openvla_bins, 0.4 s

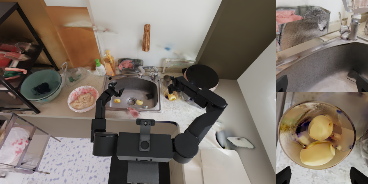R 305 2 1251, -2 53 85, 95 -25 18, 74. L -158 -52 1285, 62 -56 55, 78 54 -33, 87. Camera 1170, 1 -55 -84

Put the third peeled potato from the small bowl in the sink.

130 146 155 130 130 127 193 128 128 128 128 128 128 225
